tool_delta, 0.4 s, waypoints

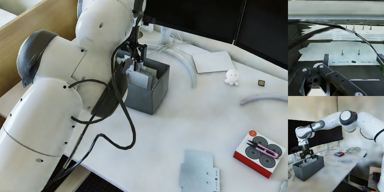R -68 787 857, -11 97 -21, 91 1 -42, 80. Camera 915, 0 74 67, 100 0 0

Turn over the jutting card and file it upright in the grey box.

R507508515499499503487
